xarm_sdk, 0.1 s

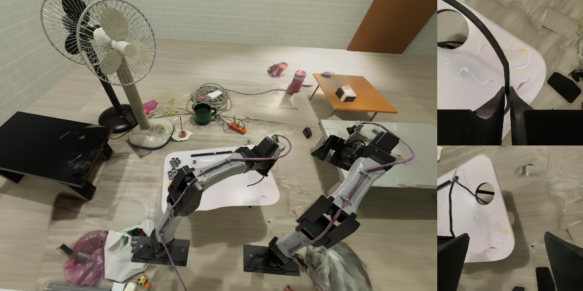R 336 -410 548, 78 18 -59, -6 -93 -36, 87. L 325 -205 426, 42 -57 -71, -71 -69 14, 5. Camera -129 11 1126, 64 2 -77, 7 -100 3
right.set_servo_cartesian([336.4, -409.9, 547.7, -148.5, -45.9, -27.3])
right.set_gripper_position(850)
left.set_servo_cartesian([325.4, -205.1, 425.8, 168.9, -44.0, -38.3])
left.set_gripper_position(49)

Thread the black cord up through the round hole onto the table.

right.set_servo_cartesian([336.5, -409.9, 547.7, -148.3, -45.9, -27.3])
left.set_servo_cartesian([323.9, -218.1, 458.0, 166.7, -48.7, -36.3])
left.set_gripper_position(0)
